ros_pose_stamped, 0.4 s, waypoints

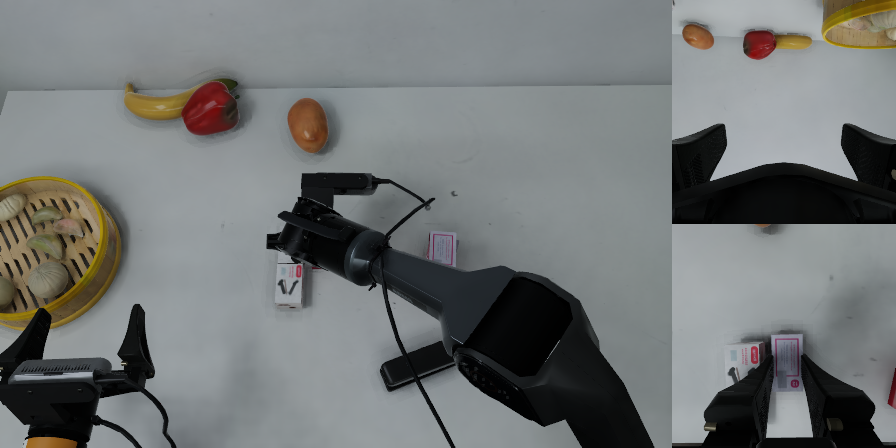R 349 55 23, 33 0 -94, 0 -100 0, 31. L 183 300 196, 98 4 -20, -5 100 -3, 100. Camera 3 2 830, 43 4 -90, 3 -100 -3
right_pose: {position: {x: 0.3490, y: 0.0555, z: 0.0235}, orientation: {x: 0.986, y: -0.002, z: 0.169, w: 0.001}}
right_gripper: {position: 0.0312}
left_pose: {position: {x: 0.1829, y: 0.2996, z: 0.1960}, orientation: {x: -0.029, y: 0.773, z: 0.004, w: 0.634}}
left_gripper: {position: 0.0998}

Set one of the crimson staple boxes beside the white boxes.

right_pose: {position: {x: 0.3477, y: 0.0573, z: 0.0189}, orientation: {x: 0.985, y: -0.001, z: 0.173, w: -0.002}}
right_gripper: {position: 0.0292}
left_pose: {position: {x: 0.1830, y: 0.2996, z: 0.1964}, orientation: {x: -0.029, y: 0.773, z: 0.003, w: 0.634}}
